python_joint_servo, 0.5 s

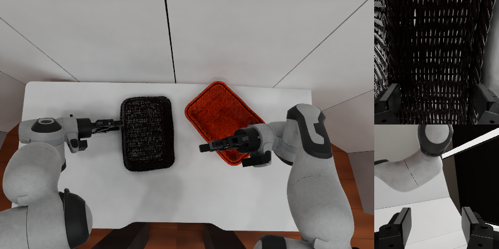R joints -2 29 -13 -120 84 48 80, 465 -109 356, -21 87 44, 11 -43 90, 47. L joints -8 41 28 -116 -84 98 -162, 557 227 56, 18 -86 -47, -11 46 -88, 68. Camera 403 -46 1101, 16 0 -99, 4 -100 0
right.servo_j([-0.041, 0.499, -0.224, -2.099, 1.470, 0.843, 1.397])
right.gripper.move(0.047)
left.servo_j([-0.142, 0.723, 0.486, -2.022, -1.466, 1.718, -2.821])
left.gripper.move(0.068)

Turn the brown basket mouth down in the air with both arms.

right.servo_j([-0.041, 0.493, -0.225, -2.106, 1.474, 0.846, 1.396])
left.servo_j([-0.174, 0.664, 0.577, -2.050, -1.336, 1.749, -2.806])
